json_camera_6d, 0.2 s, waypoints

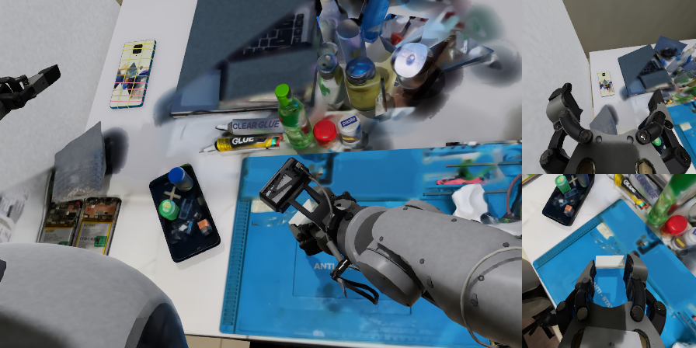R 70 64 822, -40 -9 91, 65 -74 21, 51. L -363 -169 831, 37 -70 62, 91 14 -39, 121. Camera 820, -27 -42 -86
{"right": {"position": [0.070, 0.064, 0.822], "rotation": [-0.652, -0.671, -0.354, 0.645, -0.736, 0.206], "gripper": 0.051}, "left": {"position": [-0.363, -0.169, 0.831], "rotation": [-0.183, -0.705, -0.685, 0.912, 0.139, -0.387], "gripper": 0.121}}

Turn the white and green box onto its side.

{"right": {"position": [0.073, 0.062, 0.824], "rotation": [-0.631, -0.609, -0.480, 0.601, -0.775, 0.193], "gripper": 0.040}, "left": {"position": [-0.363, -0.169, 0.831], "rotation": [-0.183, -0.706, -0.684, 0.912, 0.139, -0.387], "gripper": 0.121}}
